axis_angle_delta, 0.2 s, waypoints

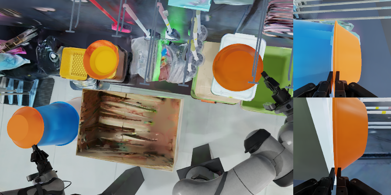R 389 -795 648, 96 27 5, -4 -2 100, 8. L 450 553 741, 98 20 -8, 8 3 100, 8. Camera 391 -448 1999, 7 20 -98, -34 -91 -21

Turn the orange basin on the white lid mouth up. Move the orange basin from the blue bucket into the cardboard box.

right position: -0.1 -0.1 2.1; rotation: 0.88 -0.42 -0.23 0.6; gripper: 0.0
left position: 0.0 0.1 3.4; rotation: -0.50 -0.61 -0.62 0.6; gripper: 0.0
